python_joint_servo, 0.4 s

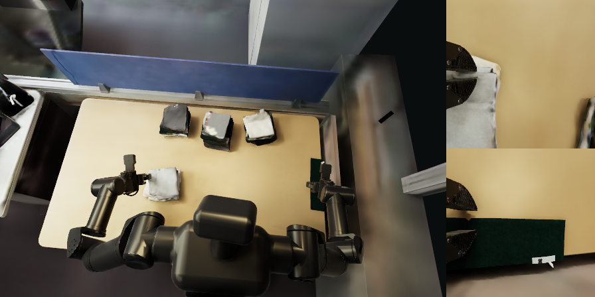R joints 1 -42 3 -80 -39 53 4, 368 -483 18, 35 -2 -94, -4 -100 1, 27. L joints 20 49 9 -99 71 55 14, 322 434 81, 37 -8 -93, 15 -98 15, 9. Camera 16 7 1424, 35 2 -94, 8 -100 1
right.servo_j([0.018, -0.725, 0.057, -1.396, -0.686, 0.932, 0.062])
right.gripper.move(0.027)
left.servo_j([0.353, 0.848, 0.162, -1.734, 1.237, 0.961, 0.244])
left.gripper.move(0.009)

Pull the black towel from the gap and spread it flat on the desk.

right.servo_j([0.020, -0.720, 0.060, -1.385, -0.685, 0.922, 0.067])
right.gripper.move(0.000)
left.gripper.move(0.000)
